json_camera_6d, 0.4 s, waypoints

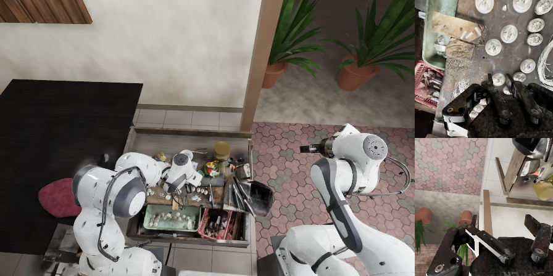R 444 43 950, -3 5 100, -100 8 -4, 88. L -107 279 1280, 2 54 84, -25 -81 52, 31. Camera 1240, -2 -54 -84
{"right": {"position": [0.444, 0.043, 0.950], "rotation": [0.077, 0.996, -0.050, -0.996, 0.075, -0.039], "gripper": 0.088}, "left": {"position": [-0.107, 0.279, 1.280], "rotation": [-0.968, 0.224, -0.114, -0.250, -0.814, 0.524], "gripper": 0.031}}

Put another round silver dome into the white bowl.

{"right": {"position": [0.444, 0.043, 0.950], "rotation": [0.077, 0.996, -0.050, -0.996, 0.075, -0.039], "gripper": 0.088}, "left": {"position": [-0.108, 0.280, 1.280], "rotation": [-0.968, 0.224, -0.114, -0.250, -0.814, 0.524], "gripper": 0.022}}
